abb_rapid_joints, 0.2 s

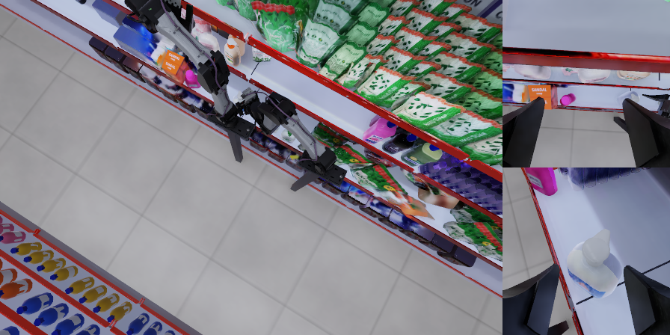R joints 74 162 66 80 10 3, 174 268 172, 43 86 -28, 89 -45 0, 71. L joints 76 94 108 -83 53 66, 192 513 631, 83 0 -56, -1 -100 -2, 87. Camera -335 -48 1588, 15 8 -99, 46 -89 0
T_ROB_R: MoveAbsJ [74.0,162.3,66.3,79.6,10.0,2.9], vmax, fine, tool0;
T_ROB_R: g_MoveTo 71.5;
T_ROB_L: MoveAbsJ [76.1,94.2,108.0,-83.1,53.4,66.2], vmax, fine, tool0;
T_ROB_L: g_MoveTo 87.0;

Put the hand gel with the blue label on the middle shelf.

T_ROB_R: MoveAbsJ [74.0,162.9,67.1,83.4,11.7,2.4], vmax, fine, tool0;
T_ROB_R: g_MoveTo 71.1;
